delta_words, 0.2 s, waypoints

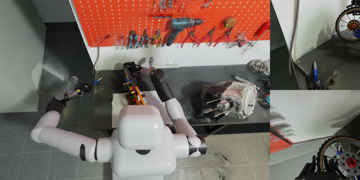R -56 963 713, -82 28 50, 13 94 -32, 19. L -338 1116 642, 59 40 70, 76 1 -65, 20. Camera 1152, 1 88 47, 100 -1 0

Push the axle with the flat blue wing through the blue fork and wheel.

R left 2 down 5 away 1 tipnear 1 close 19 L right 0 tipaway 0 open 1
